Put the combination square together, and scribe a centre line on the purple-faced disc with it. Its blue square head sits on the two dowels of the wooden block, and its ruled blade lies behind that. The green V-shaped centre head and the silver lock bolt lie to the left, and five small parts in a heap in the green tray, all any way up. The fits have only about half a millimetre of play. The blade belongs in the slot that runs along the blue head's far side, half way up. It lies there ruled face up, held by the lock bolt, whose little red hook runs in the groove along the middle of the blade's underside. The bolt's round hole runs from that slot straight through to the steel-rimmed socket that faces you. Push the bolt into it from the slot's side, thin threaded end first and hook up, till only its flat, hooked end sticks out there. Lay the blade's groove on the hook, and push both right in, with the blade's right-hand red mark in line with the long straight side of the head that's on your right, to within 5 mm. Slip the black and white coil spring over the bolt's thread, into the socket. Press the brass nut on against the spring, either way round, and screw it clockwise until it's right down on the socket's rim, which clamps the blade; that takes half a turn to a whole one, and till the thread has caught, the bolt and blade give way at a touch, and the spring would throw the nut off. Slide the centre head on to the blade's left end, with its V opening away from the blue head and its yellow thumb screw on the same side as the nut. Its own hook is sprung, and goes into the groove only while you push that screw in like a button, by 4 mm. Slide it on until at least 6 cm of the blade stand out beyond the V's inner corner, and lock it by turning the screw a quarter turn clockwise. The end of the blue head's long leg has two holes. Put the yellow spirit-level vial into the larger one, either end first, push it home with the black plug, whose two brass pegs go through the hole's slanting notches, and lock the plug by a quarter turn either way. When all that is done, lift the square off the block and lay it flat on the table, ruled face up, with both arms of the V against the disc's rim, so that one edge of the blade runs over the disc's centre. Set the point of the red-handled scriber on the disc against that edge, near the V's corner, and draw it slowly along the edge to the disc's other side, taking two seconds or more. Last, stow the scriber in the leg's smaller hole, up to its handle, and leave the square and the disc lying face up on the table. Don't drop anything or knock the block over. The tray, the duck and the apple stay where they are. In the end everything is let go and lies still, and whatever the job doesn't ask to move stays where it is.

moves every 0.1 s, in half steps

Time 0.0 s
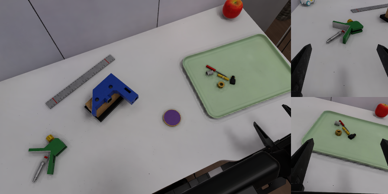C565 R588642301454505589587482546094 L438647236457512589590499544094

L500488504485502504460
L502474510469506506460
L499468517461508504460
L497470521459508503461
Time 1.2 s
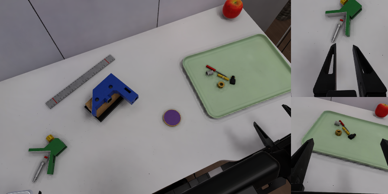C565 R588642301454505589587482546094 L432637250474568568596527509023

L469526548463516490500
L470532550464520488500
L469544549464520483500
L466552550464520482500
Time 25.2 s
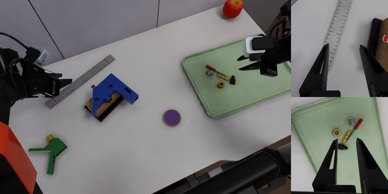C565 R568632336453586520500477597025 L435649335543569557588483455043

R489546543480486495500 L485522509510514502500
R489552543479480497500 L486522507516522503500
R489550543481484498500 L485522504514520502500
R492562541478486499500 L488526503512516503500
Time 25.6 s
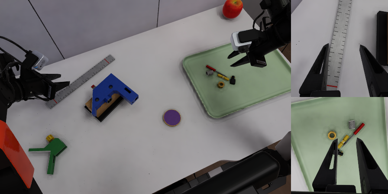C565 R566640344453588505487488598025 L433653336550565558581490442043

R491564538480482500500 L493524506514518502500
R494564537480484500500 L494522504514518502500
R496546523485492500500 L493522501506510501500
R498540514489496499500 L499520502503506499500
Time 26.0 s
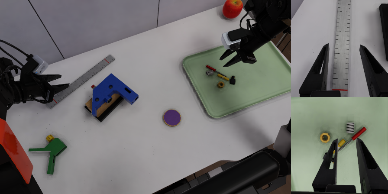C565 R564650349454588491478498598025 L432656336555561557574496433043

R496534509493494501500 L505520504504506500500
R496532509495494502500 L503520503506506501500
R498532510495496502500 L504518502504506500500
R498526508495496502500 L504516502
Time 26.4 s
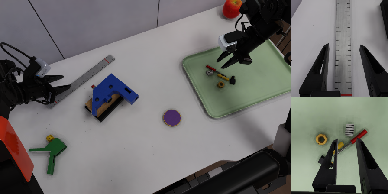C565 R563655350453587487474500597025 L432659337557559558572499430043

R499520506 L502512501502502501500
R499518506496498500500 L502512501502504501500
R499516506 L504510502
R498518505497498501500 L504510502503504499500
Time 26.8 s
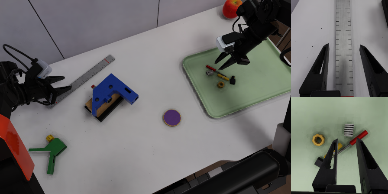C565 R563658351453587484473502596025 L432661337558558557570500429043

R498516504 L504508502
R498510504 L502506501
R499504502 L501504498
hold
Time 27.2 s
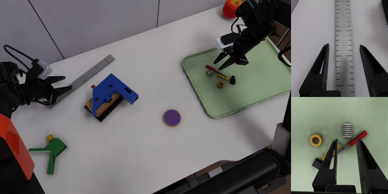C565 R563659352453587484472503596025 L433662337559558557570500428043

hold
hold
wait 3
R496518498500506500500 L506514505
R493532497502510501500 L512526508
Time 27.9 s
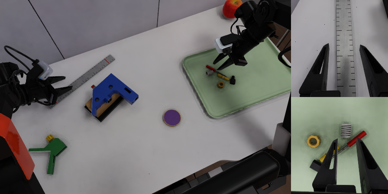C565 R563662352452587486475502597025 L433663338558557558570501428043

R493532492500510500500 L515532507
R494516493500506500500 L514524504
R494510495 L509518504
R495512498 L506516505
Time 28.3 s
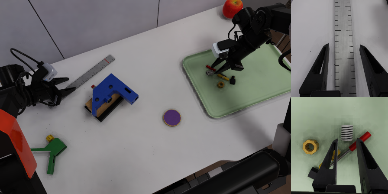C565 R562667352452587488478502598025 L434666339559557558570501428043

R495514496 L509518504
R495514498 L509518504
R495514498 L507518503
R495514498 L507518503
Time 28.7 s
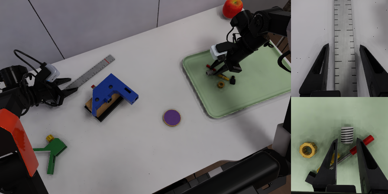C565 R561669352451587488478501598025 L435669340559557558569501428043

R495512496 L507516503
R497510497 L505512502
R497504497498500499481 L504506500498498499471
R496502498498500499481 L504504500498498499471
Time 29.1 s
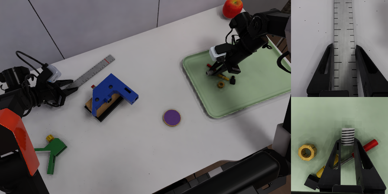C565 R561670351451586488478501598017 L436671340559556558570500428031

R498500499498500499490 L504504500498500499482
R498502499498500499490 L502502501497500501485
R499504497498500499490 L503504499497500501485
L503504499498500499485
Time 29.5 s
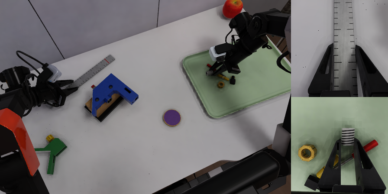C565 R561670351451586488478502598017 L436671340559557558570500429030

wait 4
R496462498497506501490 L502472501
R494422495495512502490 L502442501
R470414480491522505490 L495422496504498502490
R449422463490530507490 L491414491508496502490
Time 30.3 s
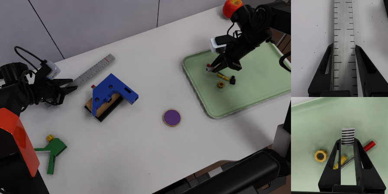C565 R557660348449585487492511599017 L436665339559559555570496429030

R441444451492522507490 L492420483508494502490
R443458452495516506490 L494430480506496501490
R444466454496516505490 L496440474504496502490
R465474471500508504490 L497458483
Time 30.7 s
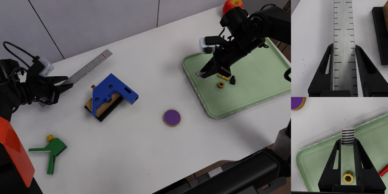C565 R546654339446583487505518598017 L436655335557559557572498431030

R466478469500506504490 L498458481
R455480464496514505490 L498456475
R441478451496512505490 L499450469506496501490
R465480471500506504490 L498458481508498502490
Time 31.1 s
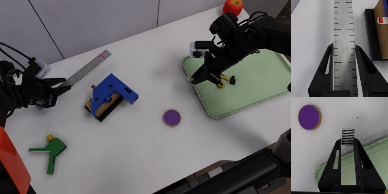C565 R537652332443581488514523596017 L437651331556559558573498432030

R466482473501506503490 L500460476506498501490
R454486466497512503490 L502464468
R438484452498510505490 L503460460504496500490
R463484470500504504490 L500464476506496501490
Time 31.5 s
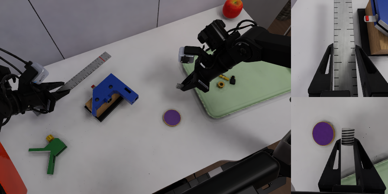C565 R528651325442581490521527594017 L438647325556559559574497433030

R464484473500506504490 L505472474505496502490
R453488468496514505490 L509484467505496502490
R438486454497510507490 L515488458
R463488470498504504490 L508484473
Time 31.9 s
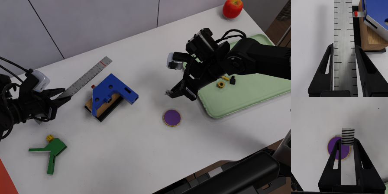C565 R518650319440579491528531591017 L440647319554559560575498434030

R462490474498506504490 L511494481
R449492472496512505490 L516510483
R433492458495510506490 L521520479
R457496474497506503490 L516510485
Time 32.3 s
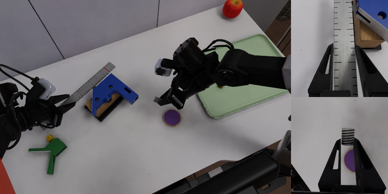C565 R509650312438578493535535587017 L443651316554558561575498434030

R457498478498508504490 L505494494
R445498477494516504490 L501488498
R431498464493514506490 L500488500
R455498477496506505490 L500488500
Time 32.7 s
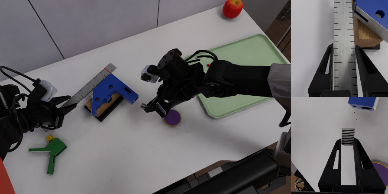C565 R499650307437577495542540581017 L443651315554558561575499434030

R455502484496510505490 L500488500
R446502488491518505490 L499490502
R440502481493514506490 L499494502
R457504487494510504490
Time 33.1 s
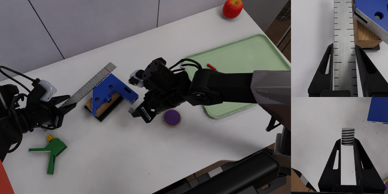C565 R490652304435576497550545574017 L443650315554558561575500434030

R466506502497508503490
R473506512498508504490
R476504513498508504490
R482504510497506503490
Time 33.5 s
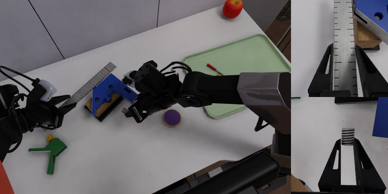C565 R485654306435576499554547570017 L443650315554558561575500434030

R482500510
R485498509498504504490
R485498509498506504490
R485498509
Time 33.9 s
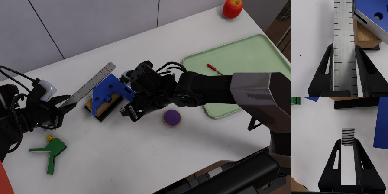C565 R482655307434575500556549567017 L443650315554558562575500434030

R488496508499504502490
R493494506
R497492503
R499492502
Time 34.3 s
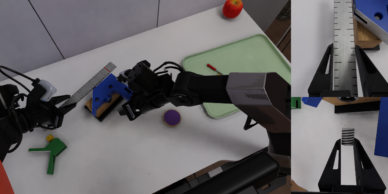C565 R480655308434575500556550566017 L443650315554558562575500434030

R501492503
R499492502
R501492503
R502496501
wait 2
L502504496
L505508494503500499490
L504510495
L502512496
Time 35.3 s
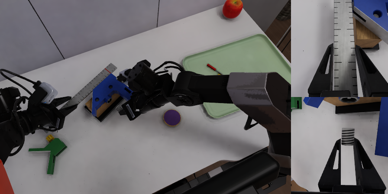C565 R480655308433575500556550566017 L444652315554557562575500434030

L500512500
L500510500
L500508500
L500506500
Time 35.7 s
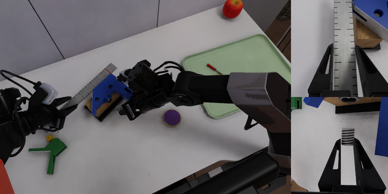C565 R480655308433575500556550566017 L444652315554556563575501434030

L500506500
L500506500
L500506500
L500504500
hold
L501506498
L501508498
L501508498
L502506496
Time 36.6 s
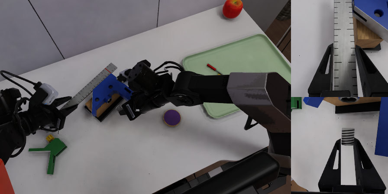C565 R480655308434575500556550566017 L444652315554556563575502434030

L502506496
L501504498
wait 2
L501502498
L502500496
L505498494
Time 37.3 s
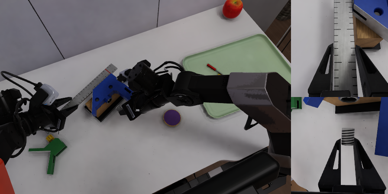C565 R480655308434575500556550566017 L444653315554556563575501434030

L509498491
L514500489
L515500487
L516502485
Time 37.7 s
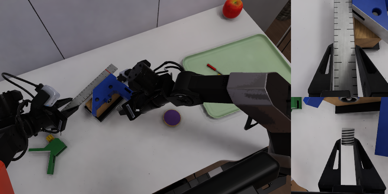C565 R480655308434575500556550566017 L445653314552556564576502435030

L518502484
L500500500500500500490
L500500500
hold
L503498497
L501500498496502498490
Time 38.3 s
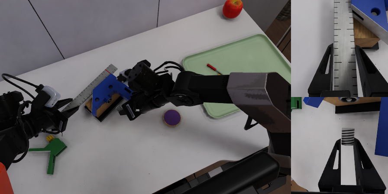C565 R480655308434575500556550566017 L445652314552556564577503436030

L501500498495506498490
L506498496496504498490
L509500495
L509498495
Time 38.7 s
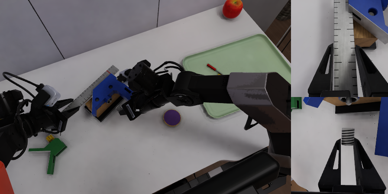C565 R480655308433575500556550566017 L445652313554557562575501434030

L512500492
L514500489
L517500488
L517500486
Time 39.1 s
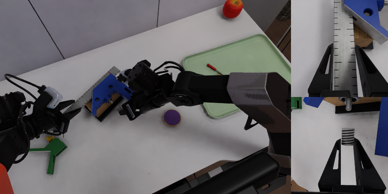C565 R480655308433575500556550566017 L447652312553557563576501435030

L513500491
L508500493
L503500497
hold
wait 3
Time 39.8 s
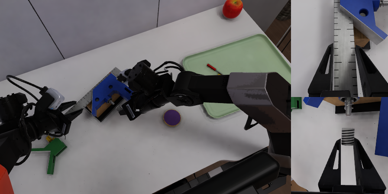C565 R480655308433575500556550566017 L448652311553557562576501435030

hold
R496498505
R494498508
R491500511498500499490
R489500510
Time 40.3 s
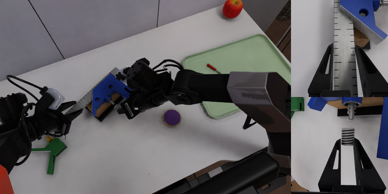C565 R479654308433574500556550566017 L448652311553557562576501435030

R491504511
R491506509
R494506508
R496506509
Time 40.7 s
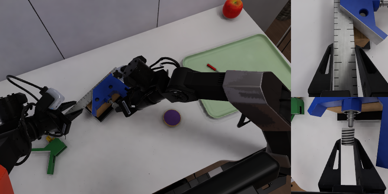C565 R477654310433574500556550566017 L448652311553557562576501435030

R493504510
R490504513
R493504510
R493506510
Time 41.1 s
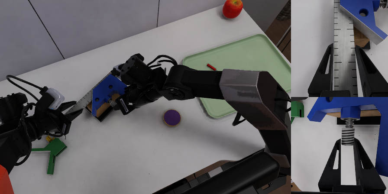C565 R476654311433574500556550566017 L448652311553557562576501435030

R491504509
R493502510
R490504513
R486502516
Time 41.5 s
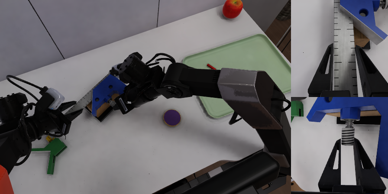C565 R475654312435576499557550565017 L448652311553557562576501435030

R500500500500500500490
R500500500
hold
hold
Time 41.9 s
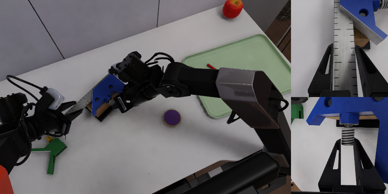C565 R475654312434575499557550565017 L448652311553557562576501435030

hold
hold
R500502500
R499502497504500502490
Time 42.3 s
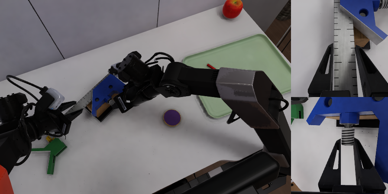C565 R475654312434575499557550565017 L448652311553557562576501435030

R495502502
R494504508
R494504508
R491502509
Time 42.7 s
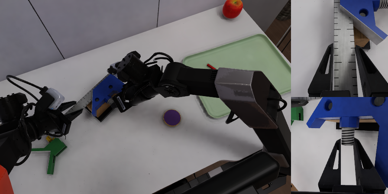C565 R474654313434575500556550566017 L448652311553557562576501435030

R489502510
R489502510
R491502509
R497502503
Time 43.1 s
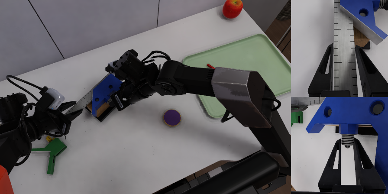C565 R472654314434575501557549566017 L448652311553557562576501435030

hold
hold
hold
R500502500498500499514
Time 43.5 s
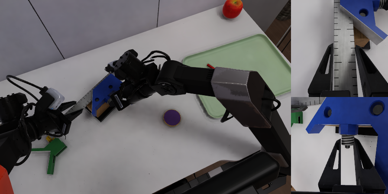C565 R472654314434575501556549566018 L448652311553557562576501435030

R500502500498500499511
R500502500500500500507
R502502501
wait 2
R524498482501500498509
